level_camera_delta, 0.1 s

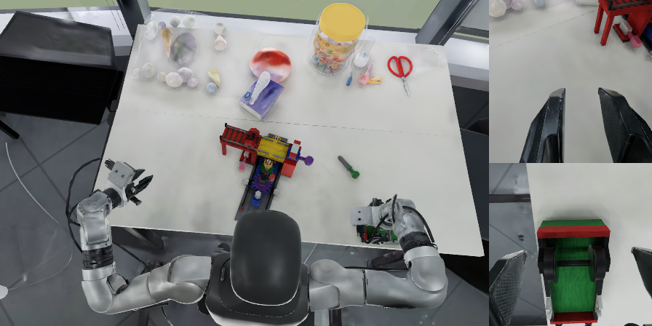R 376 927 200, -2 100 1, 5 -1 100, 83. L -248 819 309, 49 51 71, 82 1 -57, 25. Camera 993, 2 92 39, 100 -2 0

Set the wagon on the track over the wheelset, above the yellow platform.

R506505495499501498501 L500500500500500500501
